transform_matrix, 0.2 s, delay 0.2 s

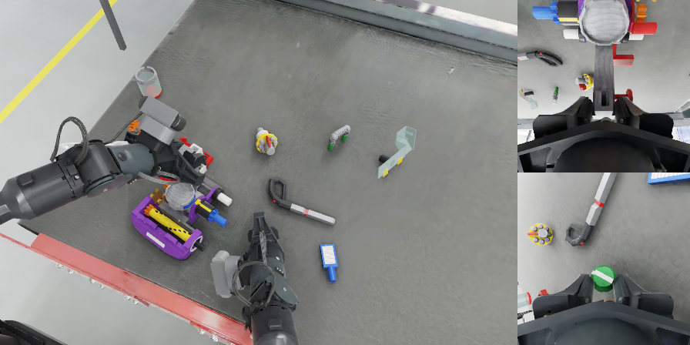R 369 -121 53, 65 26 -71, -60 -39 -70, 22. L 437 63 171, 68 -17 -72, 24 97 -1, 26. Camera 131 -195 760, 46 17 -87, 35 -94 0
right matrix: 0.461 -0.601 0.653 0.369 -0.882 -0.392 0.262 -0.121 0.098 -0.697 -0.710 0.053; gripper: 0.022
left matrix: -0.697 0.241 0.675 0.437 0.167 0.970 -0.174 0.063 -0.697 -0.008 -0.717 0.171; gripper: 0.026

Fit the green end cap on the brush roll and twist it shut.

right matrix: 0.442 -0.636 0.632 0.353 -0.867 -0.122 0.484 -0.096 -0.231 -0.762 -0.605 0.063; gripper: 0.000
left matrix: -0.697 0.240 0.675 0.437 0.166 0.971 -0.174 0.063 -0.697 -0.009 -0.717 0.171; gripper: 0.000
